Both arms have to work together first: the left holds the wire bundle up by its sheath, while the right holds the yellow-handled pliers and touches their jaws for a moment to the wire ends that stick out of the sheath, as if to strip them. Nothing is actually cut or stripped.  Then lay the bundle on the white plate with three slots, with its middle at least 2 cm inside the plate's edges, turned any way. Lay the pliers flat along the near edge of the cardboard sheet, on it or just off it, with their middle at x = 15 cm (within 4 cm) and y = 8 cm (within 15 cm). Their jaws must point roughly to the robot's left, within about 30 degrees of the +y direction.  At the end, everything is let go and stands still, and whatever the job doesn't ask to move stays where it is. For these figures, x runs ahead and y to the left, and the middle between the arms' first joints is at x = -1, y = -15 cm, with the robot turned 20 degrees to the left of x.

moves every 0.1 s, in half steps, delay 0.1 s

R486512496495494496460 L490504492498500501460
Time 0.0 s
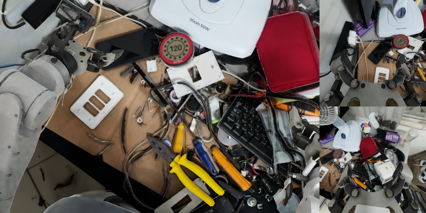C580 R575709279523558578596499472121e573720170 L463739328545559567584499445121e404733220

R475524494492486491460 L479510484498502504460
R456544489486478485468e530468473 L463518473496504505460
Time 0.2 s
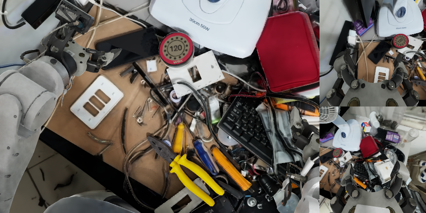C580 R573710279522559578597497475100e574719169 L463740327545559567583499445100e403733219

R444556484483474482488e538458470 L453524467495504508460
R434570479478468478500 L444530464493506511460
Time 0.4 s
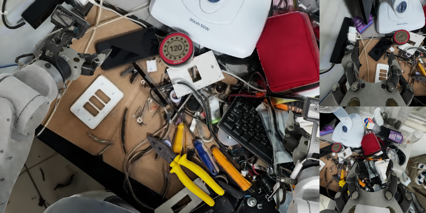C580 R568714278519561577598491483080e576717167 L459742324545561565582499443072e401732216

R425574479477464476500 L440534461489508513460
R420578478478464478500 L435536461488510514471
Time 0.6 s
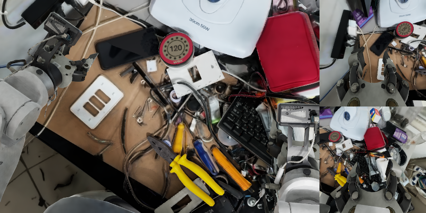C580 R562721276515566574598482496079e579715165 L454745320545565562581501441042e397731213

R419578476479466480500e515484510 L436538463486510515484
R420576475480468482500e515486517 L439542467485512518494
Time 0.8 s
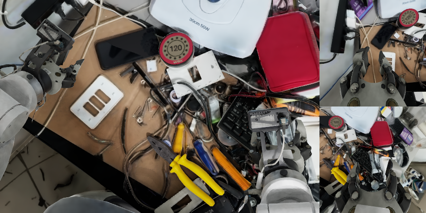C580 R556727275512569571597476506079e579714165 L450747317544568558579501438025e393730211

R426570476483470482500 L440544468484514521500
R422570474483472482500 L442548472483514522500
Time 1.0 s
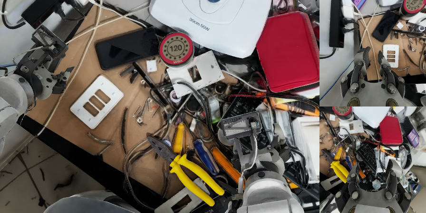C580 R548734273509573567594471519079e580713166 L444751313543574552576502435020e389728210

R417570473482472485500 L445548474483514522500e443474517
R412568468482470485500e485518534 L453548479483514522500e439472527
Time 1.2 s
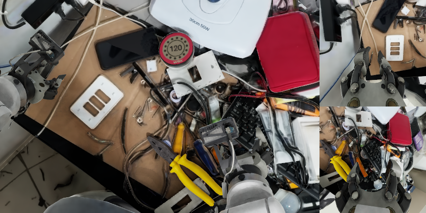C580 R539743269508578562588465533079e579715169 L437757309539581544571504429020e383726212

R413568467484470484500e483516538 L456552480483516522500
R414566465483470482500 L468548484485514518500
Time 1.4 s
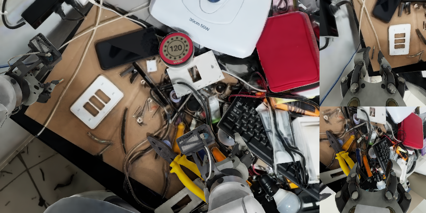C580 R532748267506580559584463541079e577716172 L433761308535585539568505427020e379723214

R412564461484470484500 L474542492487512517500
R419554464487472487500 L485532495488510512500e461474539
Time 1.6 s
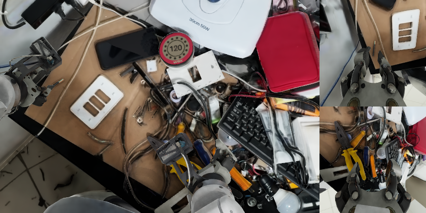C580 R522756263506584554574460554079e574719176 L429767306530590530563505422020e375721217

R430548467488476488500 L492526498493506509500e457470537
R448534475490484492500 L493520500497504506500
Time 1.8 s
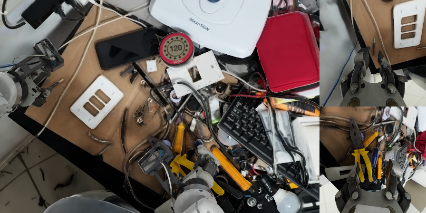C580 R515762260506586551567459562079e571722179 L428769305528592526560504420020e372720220

R459524482492488495500e521468571 L497516499496504505500
R482512492498490492500 L499506503e481484518
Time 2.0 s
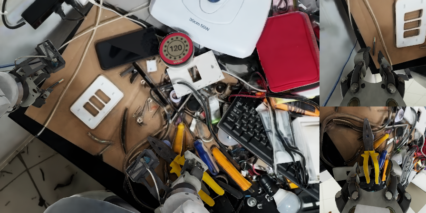C580 R509765257504588548563461567079e571721183 L427771305527593525559505420020e370718222

R490506499499492494500 Le475478517
R495504499
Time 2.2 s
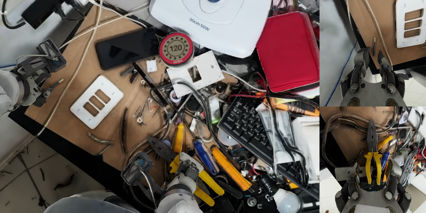C580 R508766256505588547560460569079e573718189 L428772305526593524559504419020e368717224

L498502497
hold
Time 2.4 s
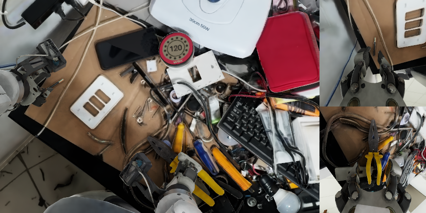C580 R507767256505588547559460570079e573717190 L427772305526594524558505419020e367715225

hold
hold
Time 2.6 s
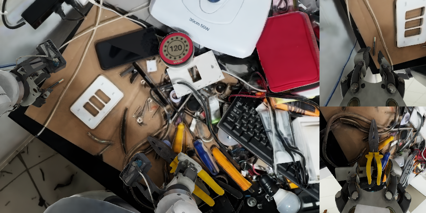C580 R507767256505588547559460570079e573717191 L427772305526594524558504419020e367715225

hold
R499502505 L498504501498498501500
R498506508502500499500 L498508501496496500500
R496506509 L497510499492496502500
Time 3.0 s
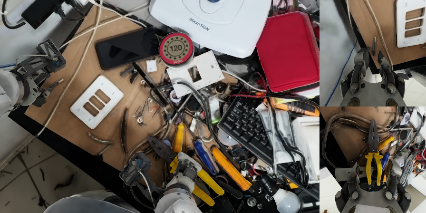C580 R507767256505588547559459570079e573717191 L427772305526594524559504419020e367715225

R498508508 L497510499493496504500e483482526
R498510508502498499500e504490519 L498510501495496503500e478476529
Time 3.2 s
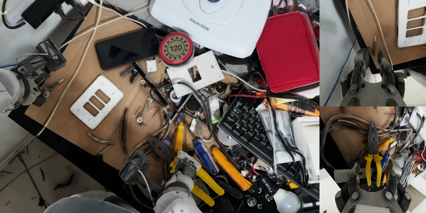C580 R507768257506588548559459569079e573717191 L427773305525595521561502421020e367715227

R498510508e505488520 L496510500496498505500
R500510507 L499510498
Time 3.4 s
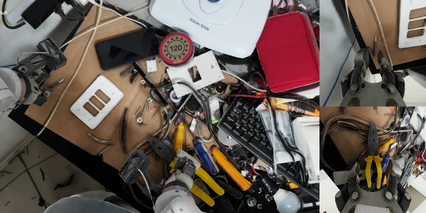C580 R507769258506588548559458569079e573717193 L427774305523595520562502421020e365713229

R500510507 L500510500
R500512504 L498512501e484480516
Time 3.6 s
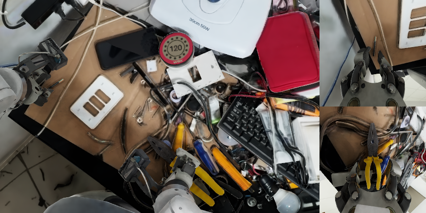C580 R507770259506587548558458569079e573716194 L427775305523595520562501422020e365713230

R499512505 L500510500e481476518
R499512505e503490517 L496510500
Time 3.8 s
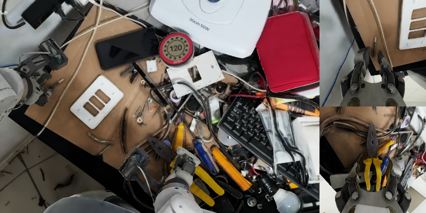C580 R507771260506587549558458569079e573716194 L427776305523595520562501422020e364711231

R499512503e504488519 L499512498
R502508508 L500510500
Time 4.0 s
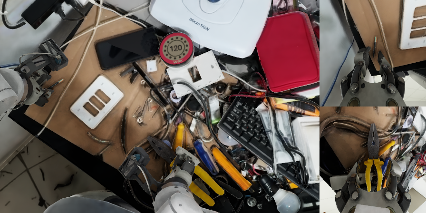C580 R506772260505588548559458569079e573716195 L427777305523595520562501422020e363710232

R501508506 L500508500e493490511
R499506503 L500508500e491486512
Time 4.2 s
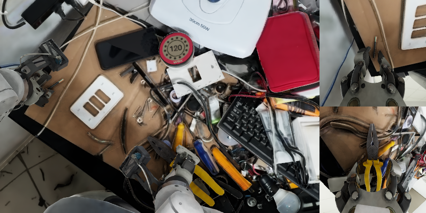C580 R507773261506587548558458569079e574715196 L427778305523595520562501422020e363710232

L497508499
R500500500 L500500500
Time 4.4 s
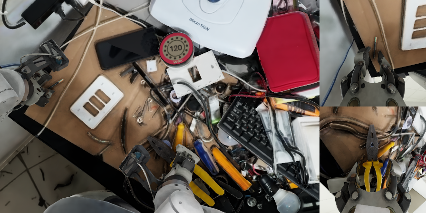C580 R507773261506587549558458569079e573715196 L427778305523595520562502422020e362709233

L500500500
hold
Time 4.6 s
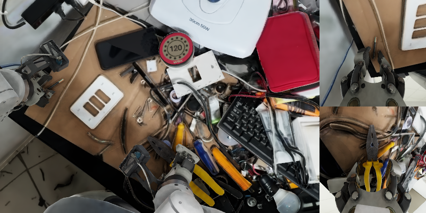C580 R506773261506587548558458569079e573715196 L427778305522595519562501422020e362709233

hold
L500502500
L500504500
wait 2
